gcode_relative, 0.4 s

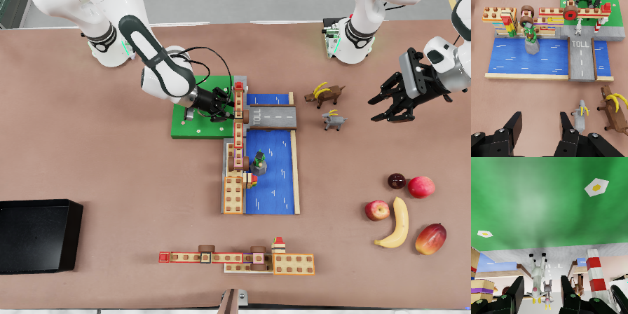R 329 12 85, 2 80 -59, -100 5 3, 47. L 467 418 334, 0 -48 -88, -100 0 1, 49. Camera 855 34 1047, -33 -1 -94, 0 100 -2

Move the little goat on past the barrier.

T1 G91 G1 X0.0 Y6.9 Z-5.5 A0.2 B-0.1 C-0.3 S47.0
T2 G91 G1 X0.0 Y0.0 Z0.0 A0.0 B0.0 C0.0 S48.6
